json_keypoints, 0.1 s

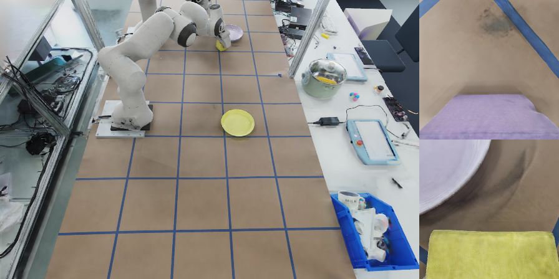R 484 268 34, 22 13 -97, 52 -86 1, 53. L 350 553 34, 0 0 -100, -65 -76 0, 56. Camera 335 -1138 1010, 4 53 -85, 100 -3 3
{"right": {"points": [457.2, 253.0, 149.9, 465.2, 299.6, 33.6, 503.1, 236.6, 34.2]}, "left": {"points": [350.7, 552.7, 153.9, 325.5, 523.8, 34.1, 374.8, 581.3, 33.8]}}

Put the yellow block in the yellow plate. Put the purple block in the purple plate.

{"right": {"points": [458.5, 252.8, 154.1, 466.4, 300.9, 38.1, 504.8, 236.0, 38.4]}, "left": {"points": [350.0, 551.8, 157.0, 326.1, 524.6, 37.2, 372.5, 578.8, 36.9]}}
